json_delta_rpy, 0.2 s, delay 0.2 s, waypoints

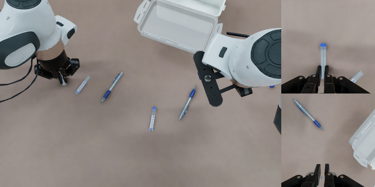R 371 -245 159, 44 -12 -89, 86 34 38, 13. L 423 232 13, 0 1 -100, 20 -98 -1, 10. Camera 0 -3 799, 43 -1 -90, 0 -100 1

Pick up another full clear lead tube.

{"right": {"position": {"x": -0.5, "y": -0.5, "z": -0.3}, "rotation": {"roll": 0.3, "pitch": 0.0, "yaw": 0.1}}, "left": {"position": {"x": -1.7, "y": 1.1, "z": 0.1}, "rotation": {"roll": -0.4, "pitch": 0.3, "yaw": -0.4}, "grip": 0.09}}
